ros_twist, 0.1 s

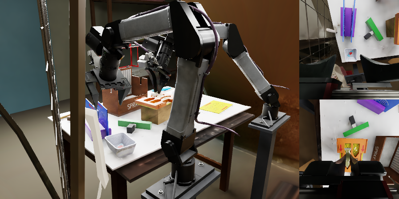R 341 52 147, -3 51 -86, 99 10 2, 14. L 315 321 163, 49 -11 -87, -22 -97 0, 85. Camera -345 777 427, 68 -67 -31, -71 -71 -1

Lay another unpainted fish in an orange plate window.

right_twist: {linear: {x: 0.005, y: 0.002, z: -0.010}, angular: {x: 0.03, y: -0.04, z: -0.01}}
right_gripper: {position: 0.009}
left_twist: {linear: {x: 0.000, y: 0.000, z: 0.000}, angular: {x: 0.00, y: 0.00, z: 0.00}}
left_gripper: {position: 0.084}
